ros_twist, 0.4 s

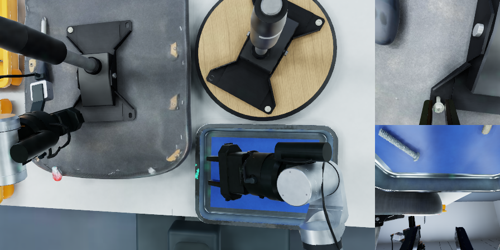R 154 -122 102, -7 78 -62, -100 -8 2, 43. L 273 245 97, 20 4 -98, 18 -98 0, 13. Camera 303 -200 866, -6 18 -98, 0 -98 -18

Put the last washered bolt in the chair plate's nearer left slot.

right_twist: {linear: {x: 0.000, y: 0.000, z: 0.000}, angular: {x: 0.00, y: 0.00, z: 0.00}}
right_gripper: {position: 0.043}
left_twist: {linear: {x: 0.004, y: 0.001, z: -0.012}, angular: {x: 0.00, y: 0.00, z: 0.00}}
left_gripper: {position: 0.000}
